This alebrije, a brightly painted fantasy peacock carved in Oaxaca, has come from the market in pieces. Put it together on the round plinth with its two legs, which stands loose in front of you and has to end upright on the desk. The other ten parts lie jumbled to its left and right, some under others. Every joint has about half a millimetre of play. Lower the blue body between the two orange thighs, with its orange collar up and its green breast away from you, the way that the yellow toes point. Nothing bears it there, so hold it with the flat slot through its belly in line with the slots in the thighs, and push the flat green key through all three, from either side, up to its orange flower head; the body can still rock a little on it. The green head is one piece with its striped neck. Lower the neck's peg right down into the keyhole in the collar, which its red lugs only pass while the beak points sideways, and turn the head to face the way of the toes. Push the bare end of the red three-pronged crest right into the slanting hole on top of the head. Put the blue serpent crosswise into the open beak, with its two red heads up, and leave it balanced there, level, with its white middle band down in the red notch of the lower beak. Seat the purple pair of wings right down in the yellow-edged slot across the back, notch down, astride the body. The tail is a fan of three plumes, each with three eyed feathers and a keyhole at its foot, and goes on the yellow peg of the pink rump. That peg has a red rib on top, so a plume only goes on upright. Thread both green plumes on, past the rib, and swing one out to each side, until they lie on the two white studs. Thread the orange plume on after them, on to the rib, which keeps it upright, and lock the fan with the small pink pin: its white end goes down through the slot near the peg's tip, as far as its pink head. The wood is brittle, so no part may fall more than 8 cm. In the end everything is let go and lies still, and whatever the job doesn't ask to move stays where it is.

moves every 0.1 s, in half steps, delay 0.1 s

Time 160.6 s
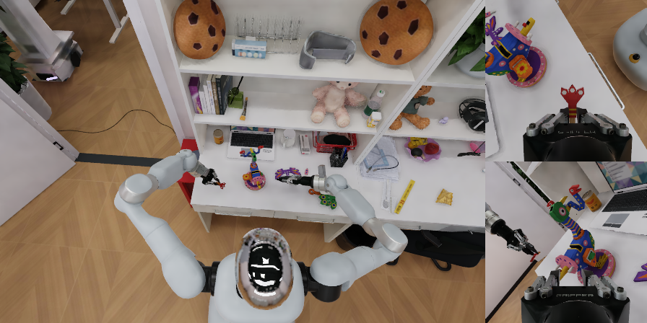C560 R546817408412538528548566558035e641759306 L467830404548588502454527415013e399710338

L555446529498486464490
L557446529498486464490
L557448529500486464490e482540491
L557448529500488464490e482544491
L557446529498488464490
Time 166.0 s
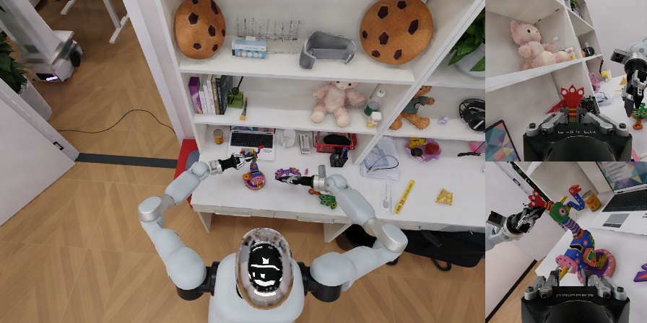C560 R546817408412538528548566558035e641759306 L516796430595500531529532410013e402759335

L498508504
hold
hold
hold
L500502500498506500490
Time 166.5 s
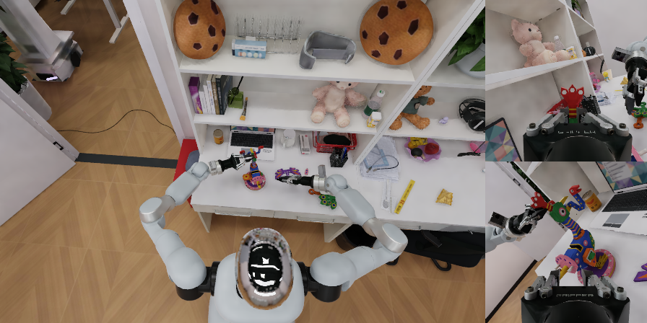C560 R546817408412538528548566558035e641759306 L516797431595500532530532410013e403762335

L500502500498512500490
L496502504500512500490
L494504506500510500490e526520509
L494504506e516518501
L494502506
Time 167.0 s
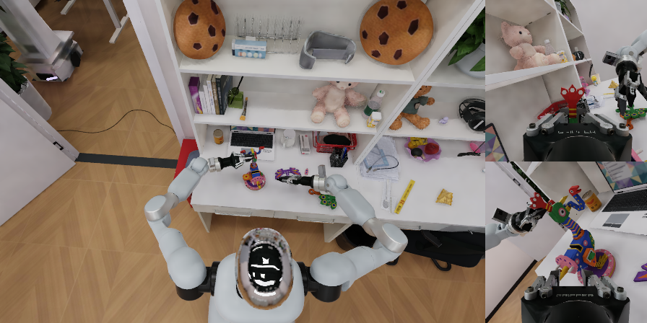C560 R546817408412538528548566558035e641759306 L516797430598500522521531407013e408763337

hold
hold
hold
L500502500500500502515
L500502500500500500515
L500500500500500500513
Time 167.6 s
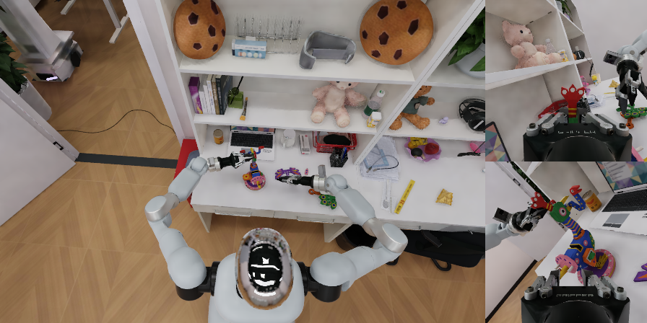C560 R546817408412538528548566558035e641759306 L515798431597500522521531407019e408764337

hold
hold
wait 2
R512516507499508486500 L484498497
R527530515499518472500 L466500492
R525524513501518472500 L443502489
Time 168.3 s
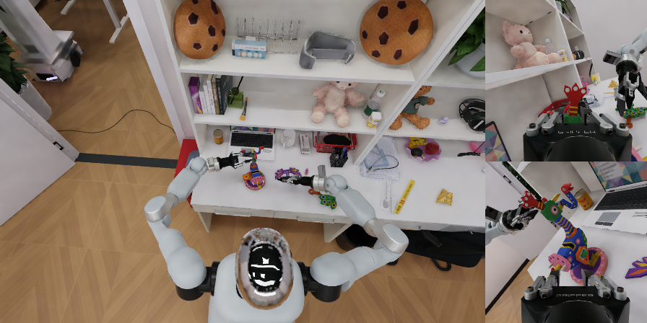C560 R549820410417545533556563554035e641759305 L513797430597500522521531407028e407764336

R518520509501514476500 L435502485e475514469
R510516506499510484500 L449502488e483520473
R512516505499512482500e506480502 L453518488492502510500
R518524509499514478500e506478506 L449532482487506521500
R512518505501510482500 L449524490489504519500
